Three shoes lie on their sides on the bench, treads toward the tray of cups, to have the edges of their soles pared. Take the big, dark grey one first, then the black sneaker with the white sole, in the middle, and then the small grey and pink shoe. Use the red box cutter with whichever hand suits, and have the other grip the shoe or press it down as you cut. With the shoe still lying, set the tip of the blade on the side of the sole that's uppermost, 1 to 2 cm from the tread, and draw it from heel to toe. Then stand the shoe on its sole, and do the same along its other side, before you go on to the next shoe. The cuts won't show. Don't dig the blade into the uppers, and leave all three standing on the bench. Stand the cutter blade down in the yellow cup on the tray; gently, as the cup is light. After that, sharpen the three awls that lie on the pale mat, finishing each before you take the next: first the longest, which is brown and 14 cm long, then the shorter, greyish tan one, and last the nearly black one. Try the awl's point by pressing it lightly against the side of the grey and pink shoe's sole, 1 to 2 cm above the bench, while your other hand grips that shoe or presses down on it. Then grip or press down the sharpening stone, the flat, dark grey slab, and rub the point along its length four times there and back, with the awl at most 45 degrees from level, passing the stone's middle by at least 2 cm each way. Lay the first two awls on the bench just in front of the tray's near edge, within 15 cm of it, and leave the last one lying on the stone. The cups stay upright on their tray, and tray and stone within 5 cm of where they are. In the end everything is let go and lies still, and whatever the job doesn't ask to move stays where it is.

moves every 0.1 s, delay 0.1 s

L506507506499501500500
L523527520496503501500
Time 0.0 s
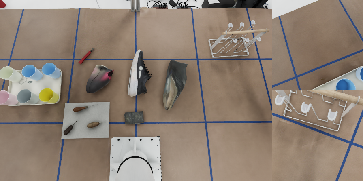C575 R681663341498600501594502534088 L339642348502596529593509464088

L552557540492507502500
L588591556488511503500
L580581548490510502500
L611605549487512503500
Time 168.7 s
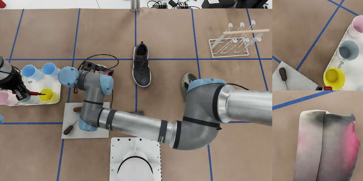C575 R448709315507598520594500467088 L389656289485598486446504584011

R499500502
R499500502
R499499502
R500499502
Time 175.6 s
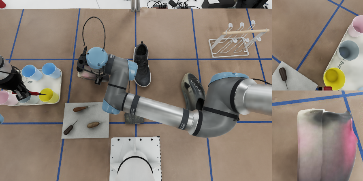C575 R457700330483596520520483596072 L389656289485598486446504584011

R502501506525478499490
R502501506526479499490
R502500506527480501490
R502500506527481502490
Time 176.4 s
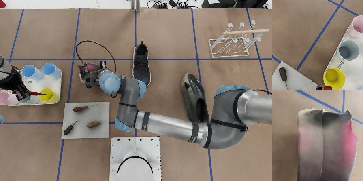C575 R458701335470580551489444582072 L389656289485598486446504584011

R502501504521486505490
R503502503518488505490
R502502503516489505490
R502502503514489505490
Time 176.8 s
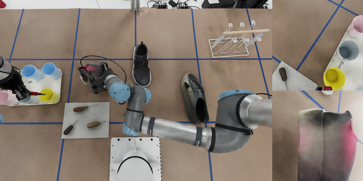C575 R459700337458567561482427566072 L389656289485598486446504584011

R502502502512490505490
R502502502510491504490
R502502502509492504490
R501502501507493503490
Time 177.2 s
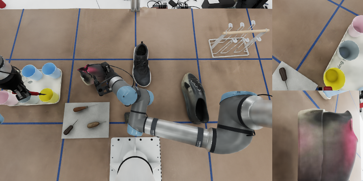C575 R459701338450559564480421557072 L389656289485598486446504584011

R501503502507493503490
R501502502506494503490
R502502502506494503490
R502502502505495502490
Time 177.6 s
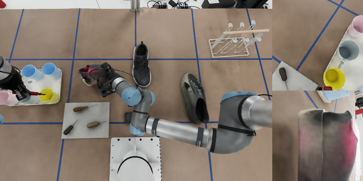C575 R459701338445554564479417552072 L389656289485598486446504584011

R502502502504495502490
R501502502503495502490
R501502503502495501490
R501502503502495501490
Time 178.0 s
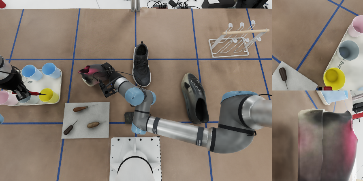C575 R460701339442551563478415548072 L389656289485598486446504584011

R501502503501495501490
R501502502501496501490
R501502501
hold
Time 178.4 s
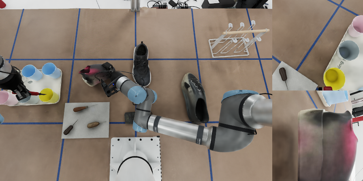C575 R460701339439550562477414546072 L389656289485598486446504584011

hold
hold
hold
hold
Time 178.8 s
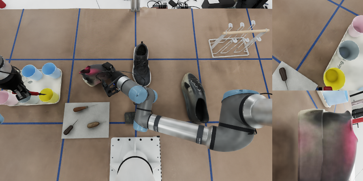C575 R460702339438549561477414546072 L389656289485598486446504584011

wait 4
R499504501499499501490
R498509502499497503490
R498511502499497503490
R497509502499498503490
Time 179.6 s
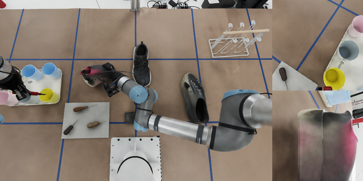C575 R461703339438549561477414546072 L389656289485598486446504584011

R498506501500499502516
R498503500500499501516
R499503500500500500516
R499503499500500499516
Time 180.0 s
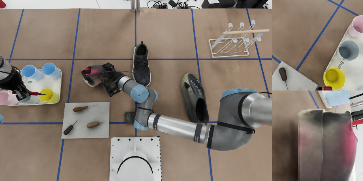C575 R460705340436548560478414546072 L389656289485598486446504584011

R499502499500500499516
hold
hold
hold
